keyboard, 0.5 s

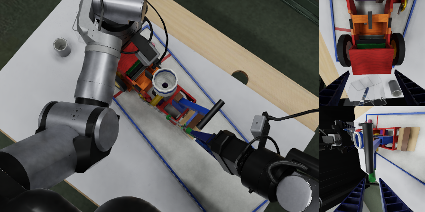R 85 1000 177, -62 57 55, 42 82 -38, 31. L -97 1089 423, 1 100 -1, -67 0 -74, 96. Camera 1197, 0 97 24, 100 0 0

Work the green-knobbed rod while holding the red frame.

R> a6 f6 w5 x3 L> a1 f10 x3
